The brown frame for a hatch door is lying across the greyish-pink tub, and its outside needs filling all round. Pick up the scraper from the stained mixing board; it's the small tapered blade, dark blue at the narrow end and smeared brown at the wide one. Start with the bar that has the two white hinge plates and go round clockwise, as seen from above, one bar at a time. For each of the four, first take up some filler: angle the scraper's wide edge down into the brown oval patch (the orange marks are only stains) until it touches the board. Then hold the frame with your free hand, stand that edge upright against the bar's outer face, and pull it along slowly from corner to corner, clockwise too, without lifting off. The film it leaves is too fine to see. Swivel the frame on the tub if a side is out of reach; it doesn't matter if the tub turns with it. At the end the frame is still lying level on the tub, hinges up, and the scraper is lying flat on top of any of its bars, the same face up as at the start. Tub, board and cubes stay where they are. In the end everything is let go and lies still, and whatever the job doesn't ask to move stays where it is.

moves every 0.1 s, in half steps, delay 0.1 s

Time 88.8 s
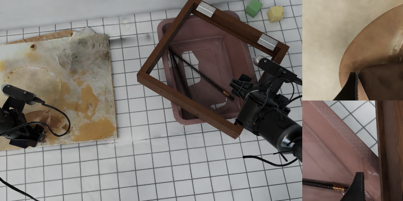C571 R565712332532581549584500446067 L416733311510599509592495460076

L500514500
L500514500
L500500500
hold
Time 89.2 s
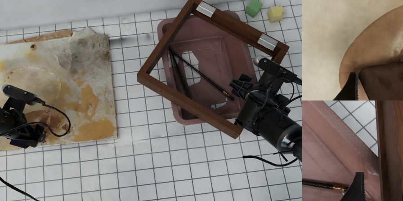C571 R565712332532581549584500446067 L416733311510599510591495460076

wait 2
R500500500500500500460 L500504498
R500502500500500500460 L500506498
R500502500500500500460 L499508496499500496490
R500502500500500500467 L497508493497500491490
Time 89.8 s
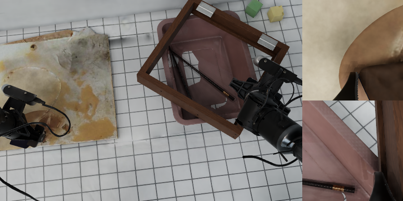C571 R565712332532581549584500446027 L416733311510599510592495460076

R500502500500500500479 L498508490498500490490
R500502498500500500485 L498508486496502487490
R500502498500500500485 L498500484495502491490
R500502500500500500485 L501494478495502495490
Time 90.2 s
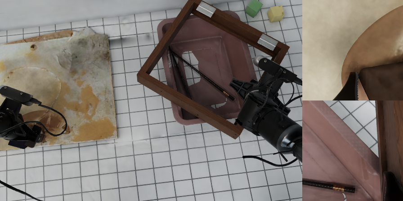C571 R565712332532581549584500446016 L415734311514598511591491461076

R500490500 L501480478
R500480500 L501468480
R500478500 L500464484
R500478500 L500470488
